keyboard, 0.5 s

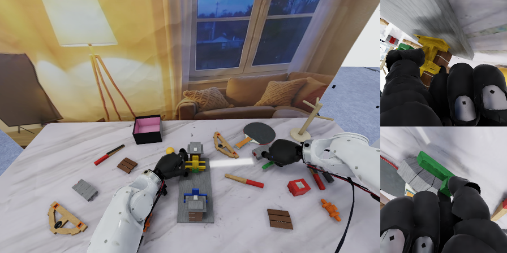R 320 559 376, 4 100 6, 45 4 -89, 10, tips -49 -120 188, -39 -136 193, -50 -116 104, -25 -109 113, -14 -106 107. L -23 566 367, 84 51 21, -18 -12 98, 27, tips -21 118 209, -8 142 207, -23 116 122, -2 109 119, 11 106 112. Camera 619, -1 69 72, 100 2 0

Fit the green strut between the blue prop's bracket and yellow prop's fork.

R> a61 r19 s17 i5 q12 l4 x10 L> x27
